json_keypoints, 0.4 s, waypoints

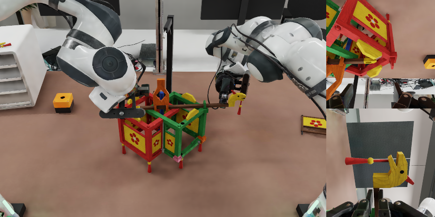R 345 -227 225, -97 23 0, 0 1 100, 10. L 272 105 309, 70 0 -71, -2 100 -3, 67. Camera -502 0 817, 81 -1 -59, 0 -100 1
{"right": {"points": [462.0, -254.3, 225.1, 345.2, -226.8, 210.3, 345.3, -226.5, 240.2]}, "left": {"points": [187.7, 105.5, 394.5, 271.0, 148.8, 307.9, 273.2, 61.5, 310.4]}}

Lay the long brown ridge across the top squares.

{"right": {"points": [460.0, -229.3, 225.2, 343.0, -203.0, 214.3, 342.9, -203.0, 234.3]}, "left": {"points": [187.7, 105.5, 394.5, 271.0, 149.0, 307.9, 273.2, 61.3, 310.4]}}
